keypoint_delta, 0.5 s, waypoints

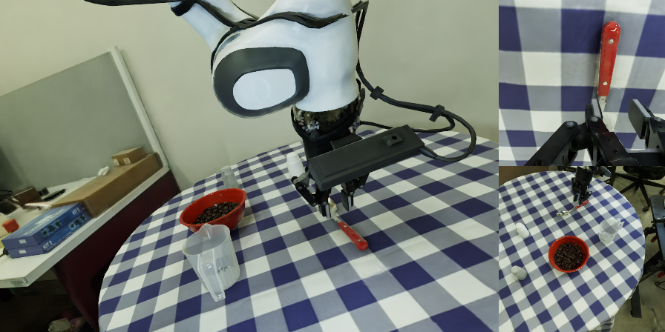R 68 276 485, -6 95 30, -98 -1 -17, 35. Camera 326, -10 31 95, 95 31 0

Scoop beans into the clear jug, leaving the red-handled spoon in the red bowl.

R503539499506499502497500500
